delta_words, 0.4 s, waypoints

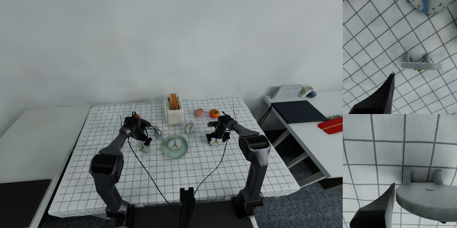R 289 839 504, -1 100 -3, 99 1 13, 99. L -206 757 464, 1 99 10, 86 4 -51, 98. Camera 874, -2 74 67, 100 2 0

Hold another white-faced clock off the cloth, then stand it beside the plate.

R right 2 up 14 near 1 tipaway 1 open 1 L right 1 down 47 near 1 tipnear 5 cw 1 tipleft 1 open 1
